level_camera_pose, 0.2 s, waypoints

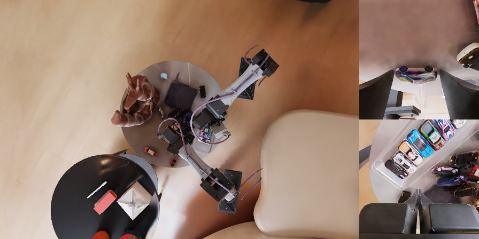R 129 1168 72, 10 97 -24, -88 -2 -47, 0. L 23 1277 -89, 1 100 -1, 46 0 89, 78. Camera 1290, -1 100 4, 100 1 0
R532792268510597476412498453000 L506819228501600499546500589078

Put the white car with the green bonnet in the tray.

R532792268510597476412497452000 L506820228501600500546499589075
